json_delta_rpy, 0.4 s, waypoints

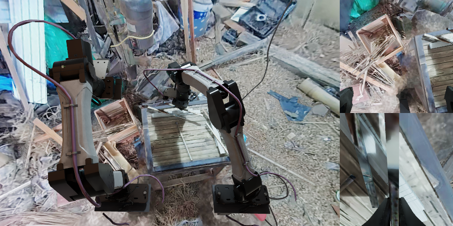R 390 -6 58, -2 0 -100, 93 -37 -2, 7. L 279 271 315, 46 -1 -89, -1 -100 0, 90. Camera -152 38 869, 53 1 -85, 1 -100 -1

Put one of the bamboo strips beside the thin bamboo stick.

{"right": {"position": {"x": -78.5, "y": 52.5, "z": 15.5}, "rotation": {"roll": 0.6, "pitch": -0.5, "yaw": -32.1}, "grip": 0.00}}
